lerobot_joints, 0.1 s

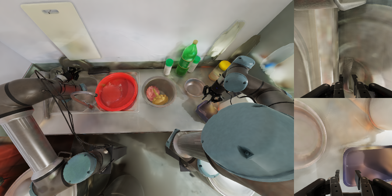R joints 51 -91 120 -105 -93 201, 363 -445 132, -23 10 -97, -84 -52 14, 36. L joints 115 -30 90 -208 -124 103, 741 628 30, 88 -21 -43, 44 0 90, 20. Camera 102 -9 776, 41 -1 -91, -2 -100 0
{"right_j1.pos": 51.2, "right_j2.pos": -90.6, "right_j3.pos": 119.8, "right_j4.pos": -105.2, "right_j5.pos": -93.3, "right_j6.pos": 200.9, "right_grip.pos": 41, "left_j1.pos": 114.6, "left_j2.pos": -30.5, "left_j3.pos": 89.8, "left_j4.pos": -208.3, "left_j5.pos": -123.8, "left_j6.pos": 102.8, "left_grip.pos": 23}

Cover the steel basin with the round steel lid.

{"right_j1.pos": 51.2, "right_j2.pos": -90.6, "right_j3.pos": 119.8, "right_j4.pos": -105.2, "right_j5.pos": -93.3, "right_j6.pos": 200.9, "right_grip.pos": 41, "left_j1.pos": 114.4, "left_j2.pos": -30.3, "left_j3.pos": 89.3, "left_j4.pos": -208.0, "left_j5.pos": -123.6, "left_j6.pos": 102.6, "left_grip.pos": 23}
